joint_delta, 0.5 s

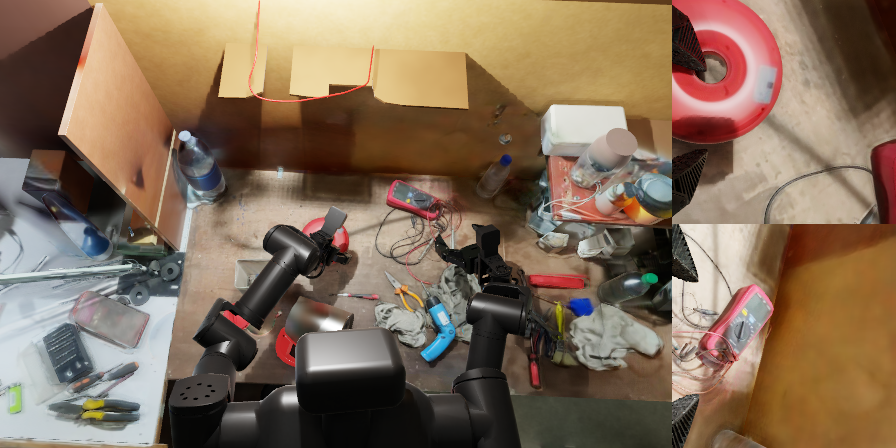R joints 7 -7 -19 -116 10 46 41, 486 -333 182, 79 22 -57, 26 -96 -1, 95. L joints -34 7 -43 -73 33 67 9, 488 -6 30, 33 -25 -91, -57 -82 2, 71. Camera 39 19 1462, 34 -2 -94, -4 -100 1

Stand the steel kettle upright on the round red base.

L534531556350548611557501
